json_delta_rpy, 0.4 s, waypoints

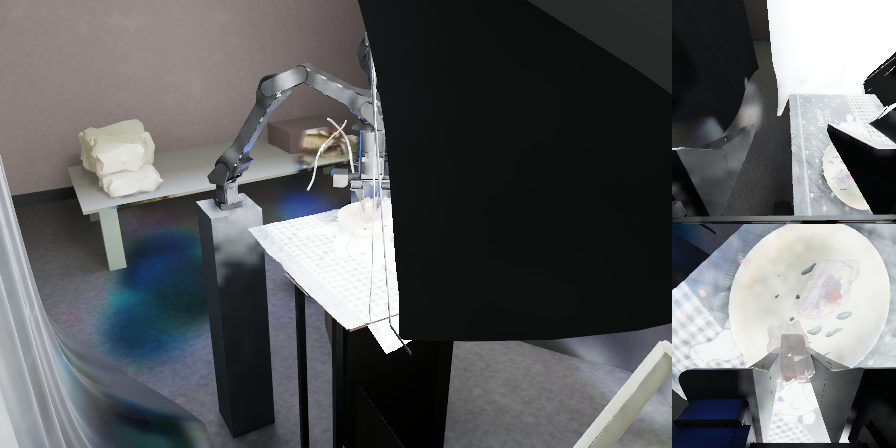R 333 -5 61, -2 -1 -100, 50 87 -2, 22. L 355 250 295, 79 -1 -61, -1 -100 2, 86. Camera 1393 -681 570, -80 44 -40, 48 88 0

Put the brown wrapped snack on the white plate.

{"right": {"position": {"x": -0.2, "y": -0.1, "z": -23.6}, "rotation": {"roll": -0.1, "pitch": 0.2, "yaw": 0.3}, "grip": 0.21}, "left": {"rotation": {"roll": 0.0, "pitch": -0.1, "yaw": 0.1}}}
